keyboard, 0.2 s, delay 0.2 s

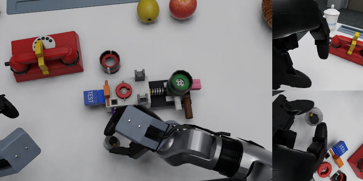R -50 691 135, -77 49 -40, -27 31 91, 33, tips 4 63 128, 2 103 123, -41 42 60. L -241 651 155, 32 94 12, 8 10 -99, 44, tips 3 -57 120, -1 -115 127, -40 -49 61. Camera 776, 0 94 34, 100 0 0

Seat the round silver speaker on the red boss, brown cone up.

R> d8 r11 s1 k5 e1 j5 x14 L> d28 r3 s1 i2 e3 l4 z6
